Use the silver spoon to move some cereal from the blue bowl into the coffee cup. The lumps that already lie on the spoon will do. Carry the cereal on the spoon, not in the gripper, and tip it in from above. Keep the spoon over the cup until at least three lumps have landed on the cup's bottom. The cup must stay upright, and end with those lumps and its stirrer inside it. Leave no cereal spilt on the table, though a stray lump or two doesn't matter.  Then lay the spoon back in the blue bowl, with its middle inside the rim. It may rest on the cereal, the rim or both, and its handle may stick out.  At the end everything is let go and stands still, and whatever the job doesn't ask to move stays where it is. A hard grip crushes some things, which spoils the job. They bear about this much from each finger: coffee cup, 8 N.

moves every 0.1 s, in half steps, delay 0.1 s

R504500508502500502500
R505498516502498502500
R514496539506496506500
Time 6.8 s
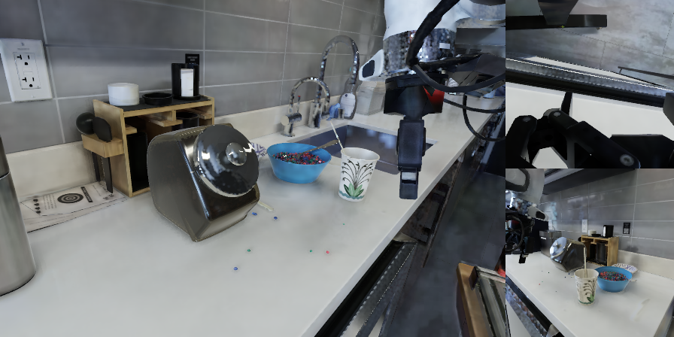C523 R561552349506596473452479415088e656447314

R523494561510492510500
R534488592513490517500
R543484612517488523500
R552480631521484529500
R557480641522482533500
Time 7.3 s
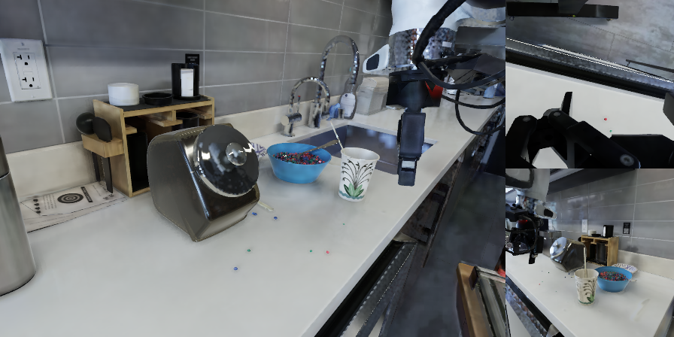C523 R566551365500598479459481411088e658449313

R561480645522480535500
R563482645520480535500
R561482645520478535500
R561480645520478535500
R559478649520478533500
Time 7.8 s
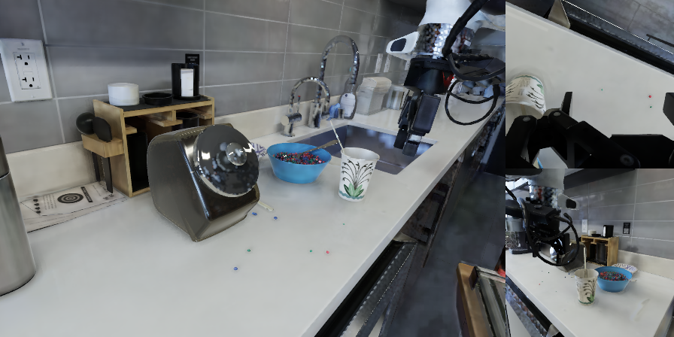C523 R576548392481597489474484405088e663451312

R559476651518478533500
R551482655517478531500
R543486654515476529500
R517496651513474525500
R495504650511472523500
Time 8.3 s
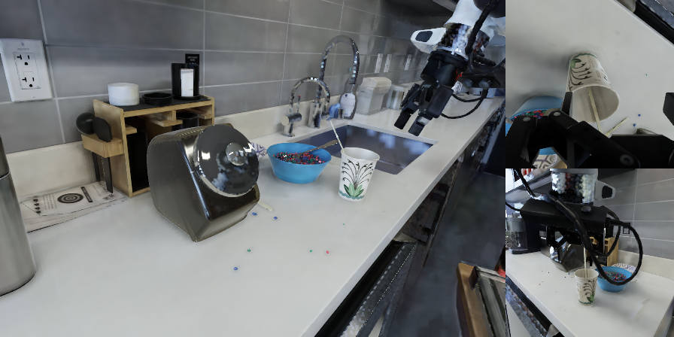C523 R586545417460592494490489401088e665451321

R469514647511472517500
R451524646509470512500
R433532645510470506500
R430534635510472502500
R445524612512478497500
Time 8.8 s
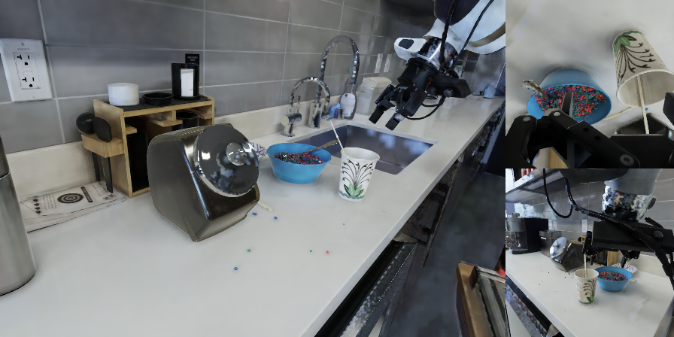C523 R577550439450586488509491401088e655449343

R449516602514480497500
R468504575512484499500
R460508580508482504500
R460512576506482506500
R454516576504482508500
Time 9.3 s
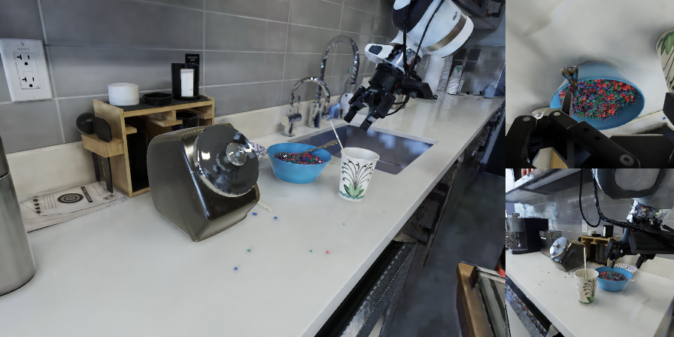C523 R569553454454588489519498402088e644451358

R459516560502484510500
R468514549498488510500
R480508535498494508500
R489502524496498506500
R493496516
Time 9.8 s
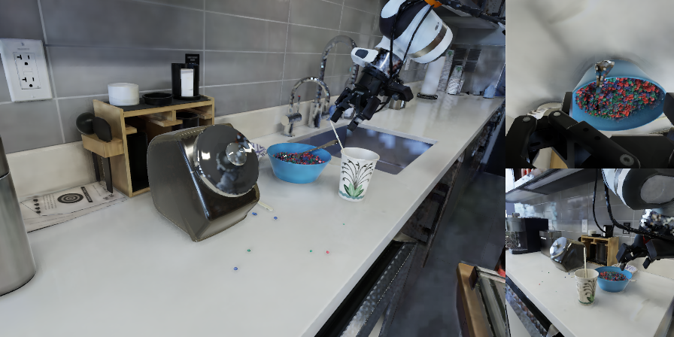C523 R564556461451586487526500403088e645457368

R497494512
R498494510
R498496510
R498498508
R498500506
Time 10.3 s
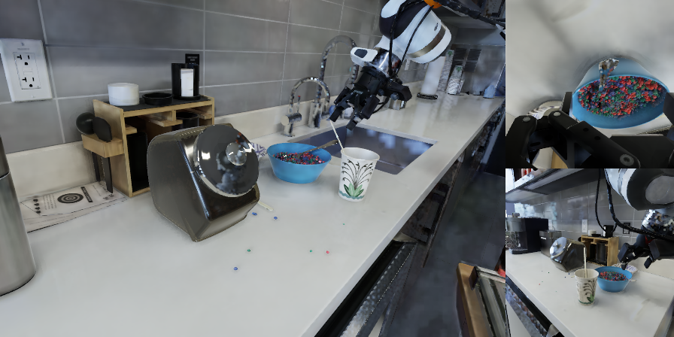C523 R564556462451586486526499403088e646458370

R500500504
hold
hold
hold
hold
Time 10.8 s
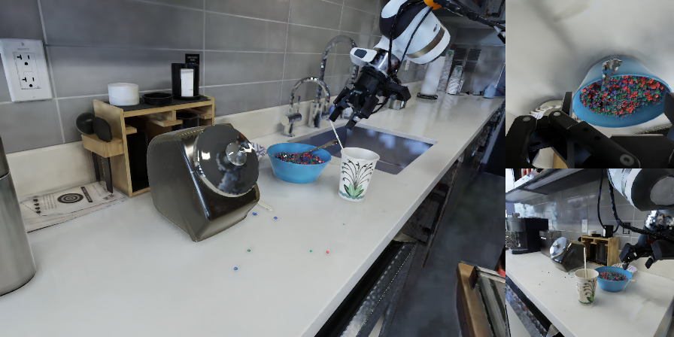C523 R564556462451586485526499403088e647459371

hold
R498506498502498500492
R498512498502500500492
R494528498502500500486
R490546498502500500491
R486562499502500500485
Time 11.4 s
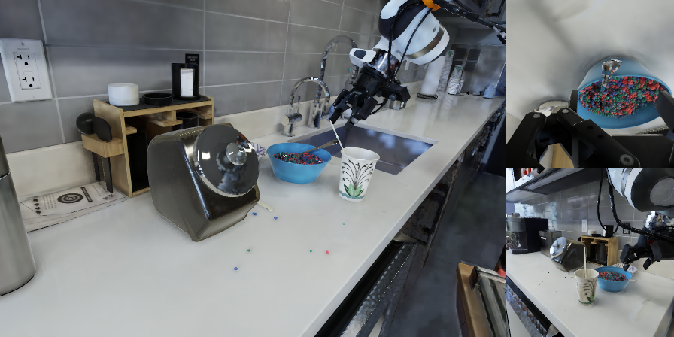C523 R563557462451586485527498404071e647460372

R482570501502502502492
R484564501502502502486
R486556503504502502492
R490540504504502502485
R492528506504504502492
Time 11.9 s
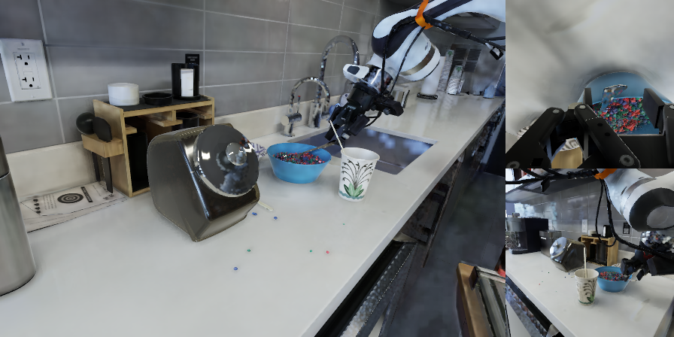C523 R561568461452586483528497404052e648464376

R496516506504504502489
R498508506506504502500
R500506506506504500500
R500504506506504500500
R500504504506502500500
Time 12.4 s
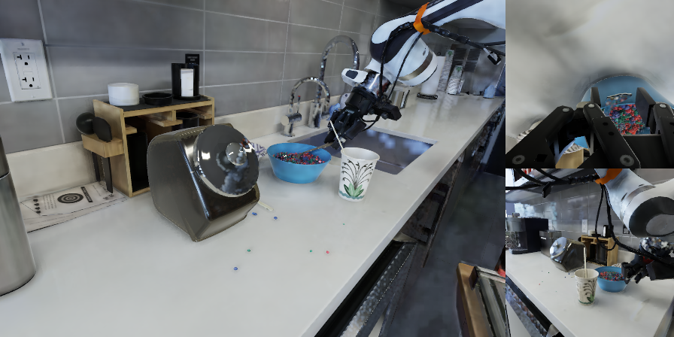C523 R561569461451586484527497404041e648465378

R500504502
hold
hold
R504498498
R504498498
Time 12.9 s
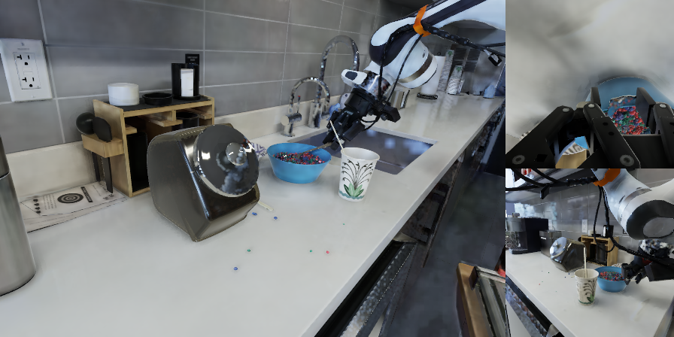C523 R560570462451586486526499404041e648465378

R504498498500500500495
R504498498500500500495
R504498498
R504496498
R502496498
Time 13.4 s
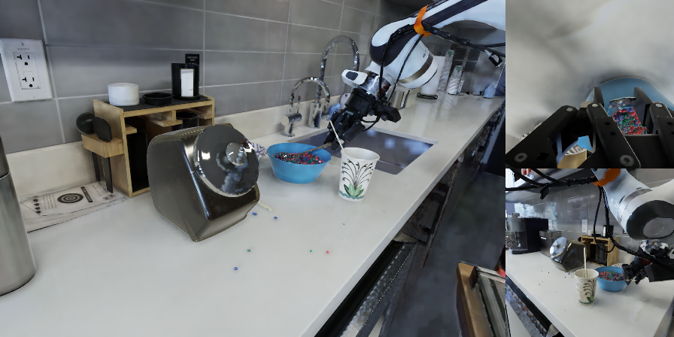C523 R561570462451586486526499403035e648465378

R500496498
hold
hold
hold
hold
R500500500500500500464
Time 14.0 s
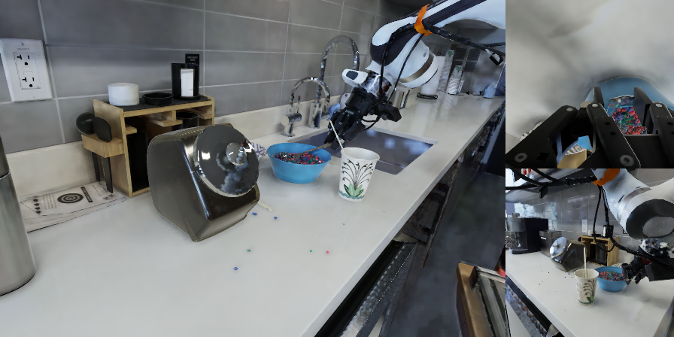C523 R561570462451586486526499404035e648465377

R500500500500500500464
R500500500500500500468
R500500500500500500477
R500500500500500500477
R500500500500500500477
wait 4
R500494500
R500488500
R500470498
R500456496
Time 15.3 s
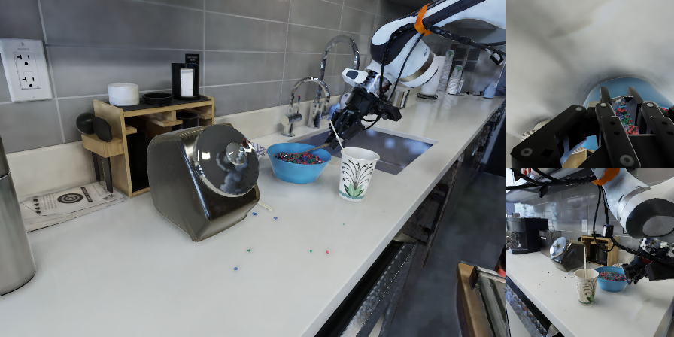C523 R561569462451586487526500404023e649464376

R509434488
R517418481496502500490
R532408467496506500490
R542404458496508498490
R555406445496510498490
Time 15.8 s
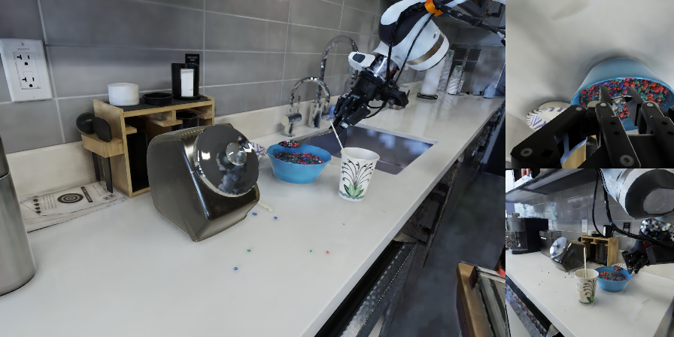C523 R563555460449585488525501403023e650458367

R563412437496510496490
R571426429498510496490
R578440426498512496490
R582458420498514498490
R582468416496516502490
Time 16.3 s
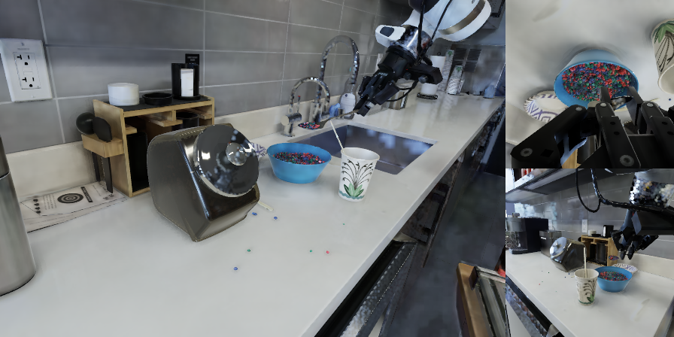C523 R576541448452587492518500402023e652449348

R582474410496518504490
R581472406498520508490
R577470404500518510490
R573466403501518514490
R566470409503516514490
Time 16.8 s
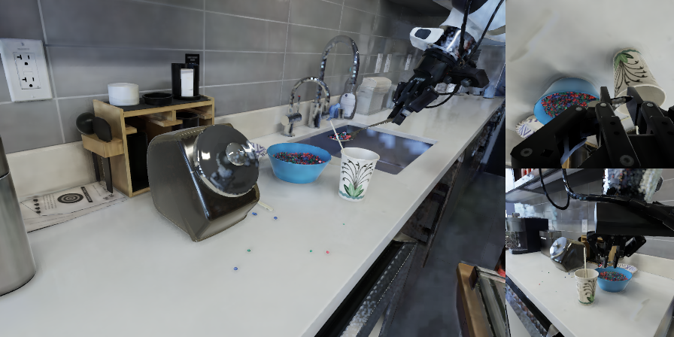C523 R593543433454589494507497400023e661449329

R562474415503514512490
R549478428503510512490
R539482442504508510490
R524482459504506508490
R515482473502504506490
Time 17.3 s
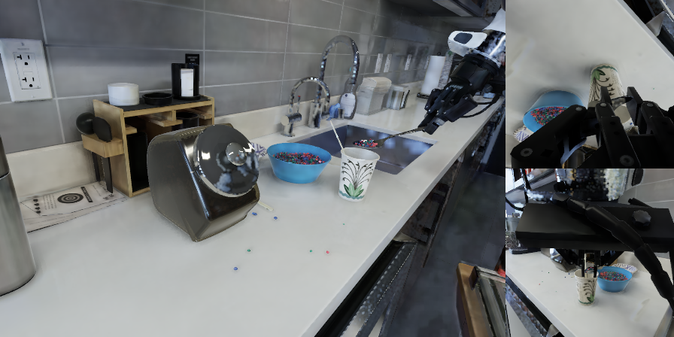C523 R604544422451587498502498400023e670454314

R505478484502502506490
R502476490
R500476494
R502474496
R502474496
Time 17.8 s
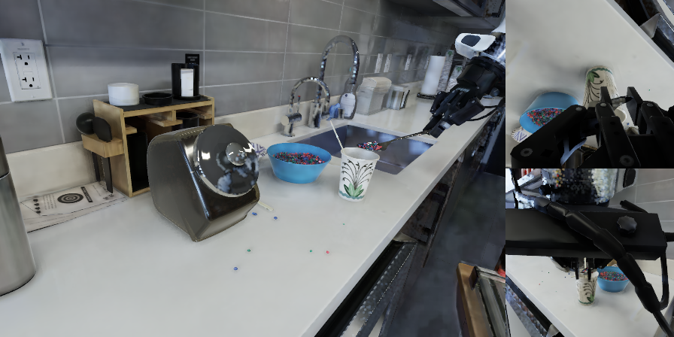C523 R605545420450587498502498400023e672456310

R502474496
R502476498
R500480498
R500488500
R500496500
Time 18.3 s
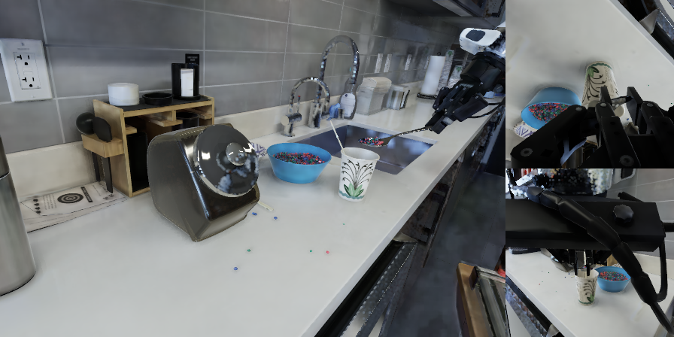C523 R605541419448586499501499400023e674458308

R502502502
R502504502
R502506502
R502506504
R502506504
R502506504
R502504504
R502502504
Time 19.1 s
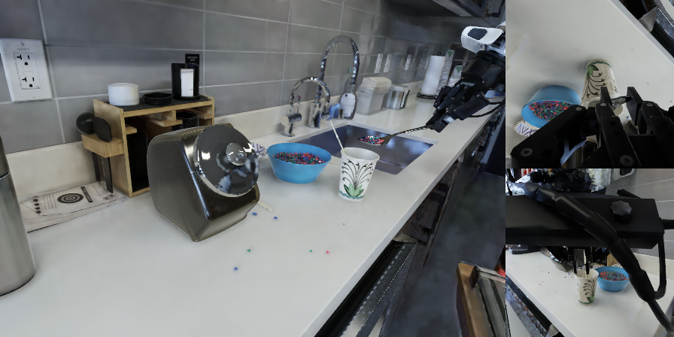C523 R605542419449586499501499400023e674459308

R500500504
hold
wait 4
R496496500502500496490
R496490500502500492490
R492480500505500480490
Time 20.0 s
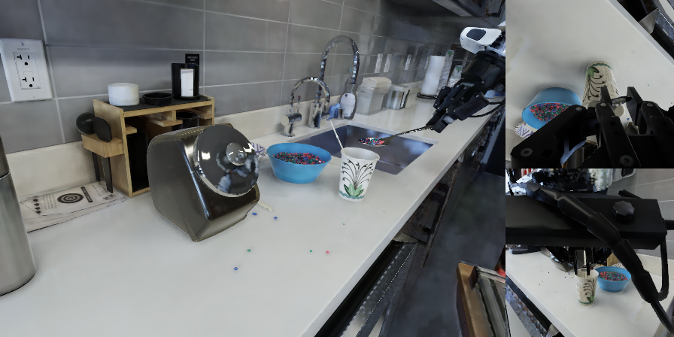C523 R605541420450586499501499400023e673458308

R490472498505502470490
R486464495506502458490
R486460491504504448490
R482460491505506444490
R480462493505506442490
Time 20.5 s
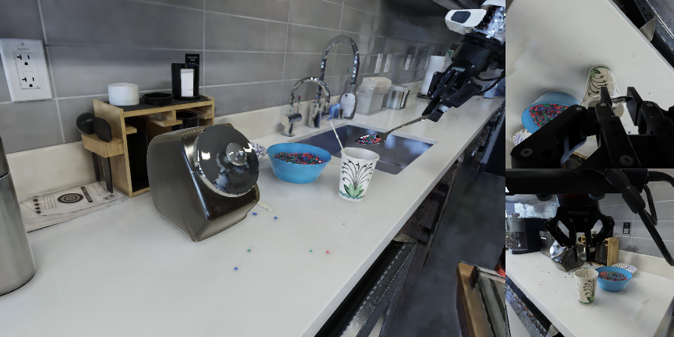C523 R600534418470595503502504400023e667454308

R478464495507508442490
R476466497507508440490
R472468497507510440490
R468468496507510440490
R464470498507510442490
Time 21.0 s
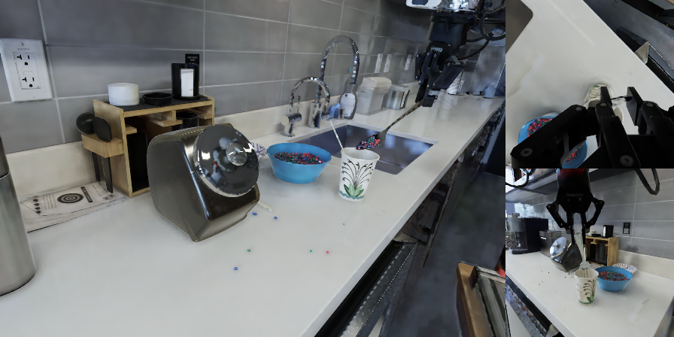C523 R593526416504600509502509400023e655448310

R458472500507510442490
R458478500507510446490
R458482502506510450490
R466488504506510460490
R476492505503508470490
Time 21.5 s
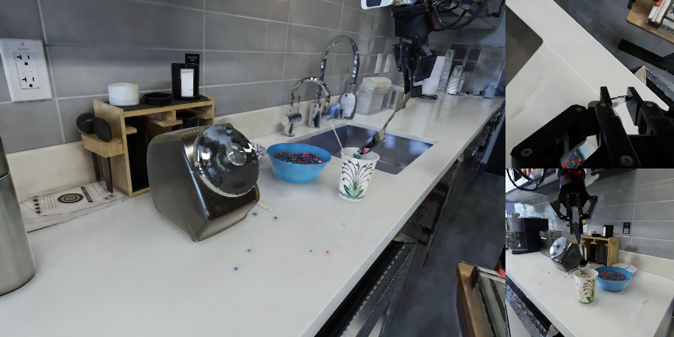C523 R584522414535593513502513401023e642443317

R488496505503506482490
R498496506501506488490
R504496504502504494490
R504496500502504494490
R504496500
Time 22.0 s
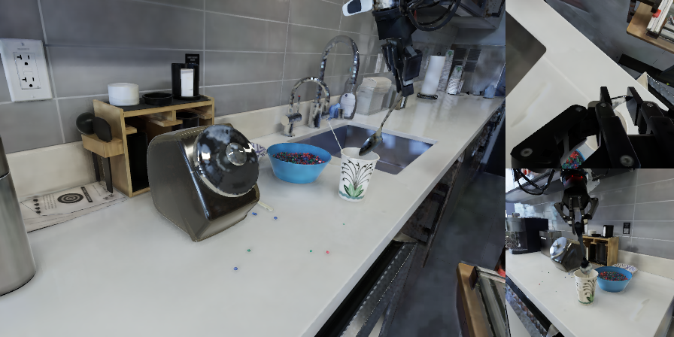C523 R582522415541590512501513401023e636442321

R504498498
hold
hold
hold
hold
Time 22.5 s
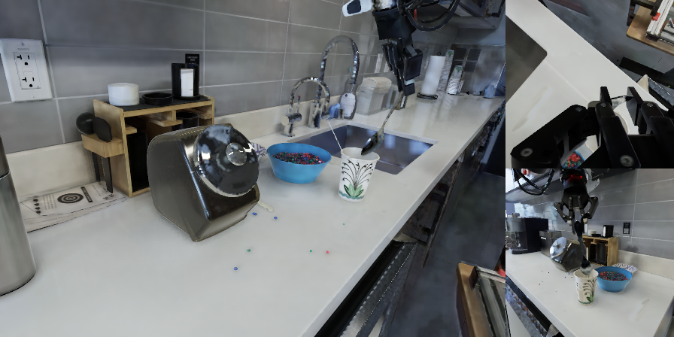C523 R583522414543589513500514401023e635442321

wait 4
R504490500500498504490
R508480500500498506490
R510466508499494514490
R513458513499492522490
R499472528498488532490
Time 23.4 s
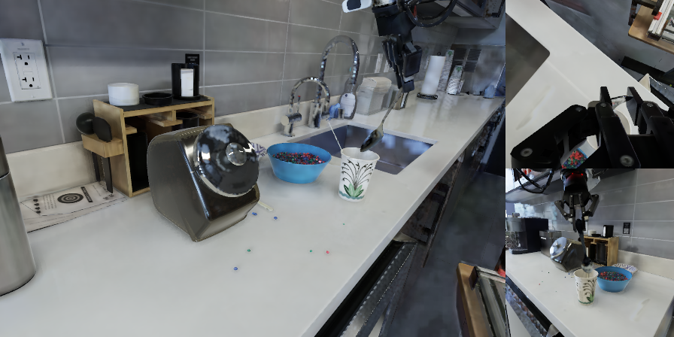C523 R583518416541590514500515401023e636442321

R482490541498486540490
R451528558498486544490
R429558569500488546490
R412582576500488544490
R404596580500488544490
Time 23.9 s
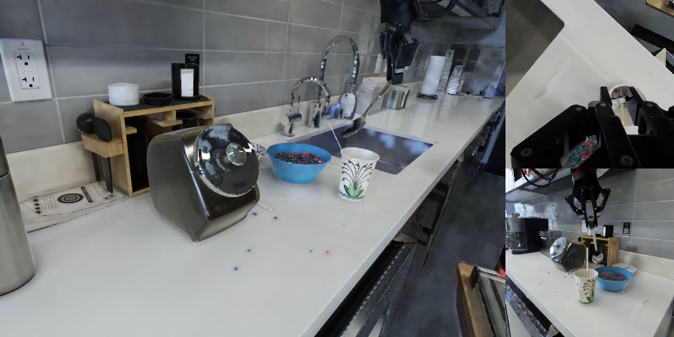C523 R576520427518597517502517401023e637442323

R408600582498488542490
R414598584498488542490
R436590583496486542490
R454582580494482542490
R478572577490480542490
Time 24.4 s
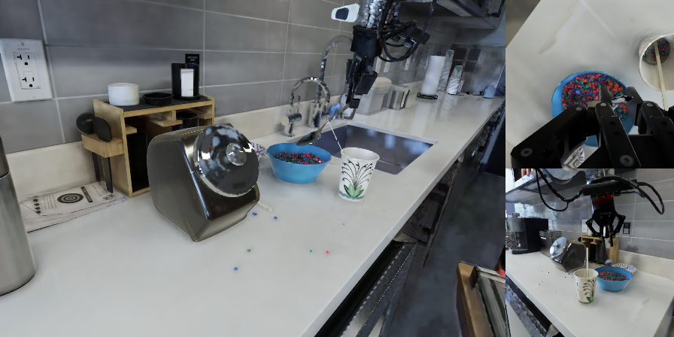C523 R561538440493599514506514401023e628442334

R494564576488478541490
R500560578488478539490
R502560582488478537490
R500564584488480535490
R498568580486480535490
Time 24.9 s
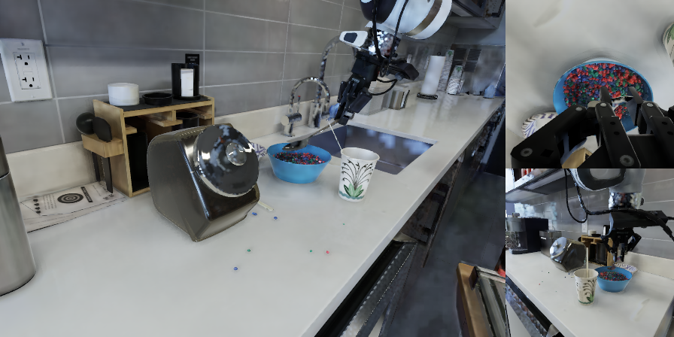C523 R560551450468595499516505401023e618445346

R498568576487482531490
R501568574487482529490
R503562564491486522490
R501556554493490518490
R502546540497494512490
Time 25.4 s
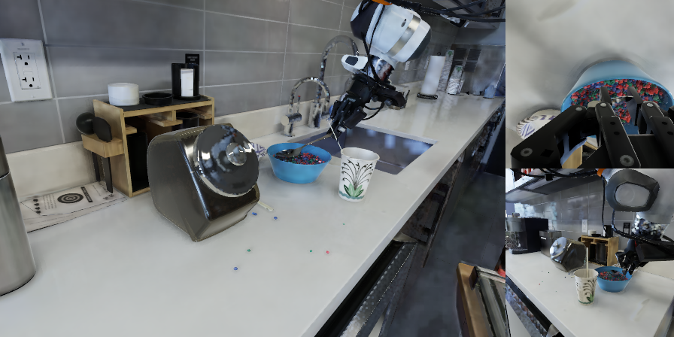C523 R560563458455588486525498403023e605452359

R501536530502498510490
R503524522504500508490
R505516516504500506490
R509506516504502506490
R511500517504502506490
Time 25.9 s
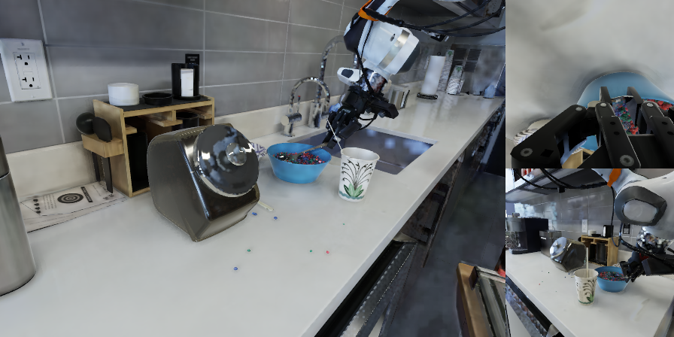C523 R558569460454587484527496404023e601456364

R511496519504502506490
R511496517504502506490
R511496517504502506523
R511496515504502506523
R511496515504502506523
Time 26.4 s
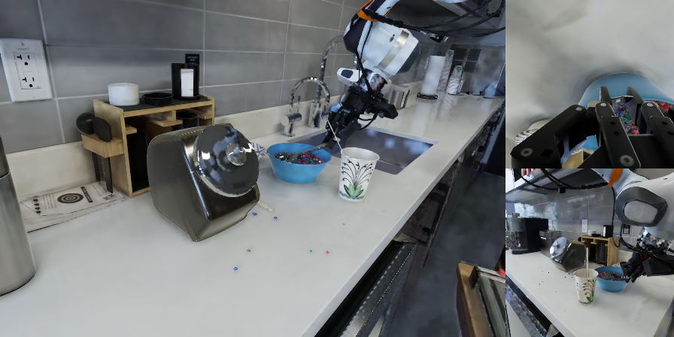C523 R559569461453587484527497404024e601457365

R508498510504502504522
R502500504502502502512
hold
R496500498
hold
